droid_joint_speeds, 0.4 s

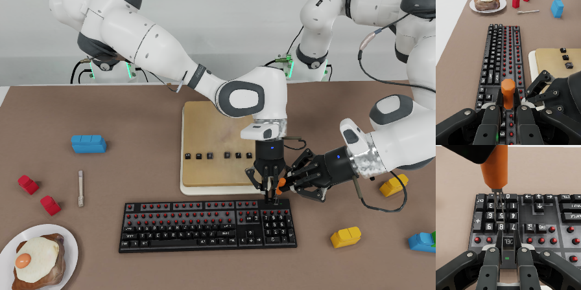R joints 13 58 50 -74 -97 122 92, 663 140 74, 72 1 -69, 1 -100 -1, 16. L joints 44 73 -87 -90 26 123 65, 686 155 190, 0 -79 -61, -100 0 0, 14. Camera 1059 -31 876, -58 4 -81, 4 100 2

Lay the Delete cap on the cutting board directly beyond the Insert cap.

[-0.27, -0.33, 0.06, -0.53, 0.00, 0.10, 0.24, 0.93, -0.12, 0.01, 0.03, 0.05, 0.00, 0.07, -0.02, 1.00]
